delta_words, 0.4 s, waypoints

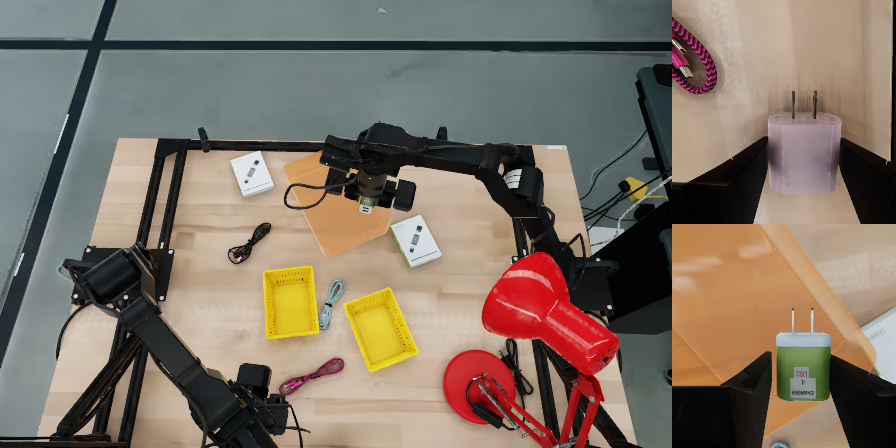R 70 909 493, -1 99 12, 97 4 -24, 32. L -165 997 43, 10 99 -4, -14 -2 -99, 42. Camera 1023, 0 90 43, 100 0 0

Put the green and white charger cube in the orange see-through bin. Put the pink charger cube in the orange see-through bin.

R left 13 down 71 away 19 cw 6 close 12 L close 12
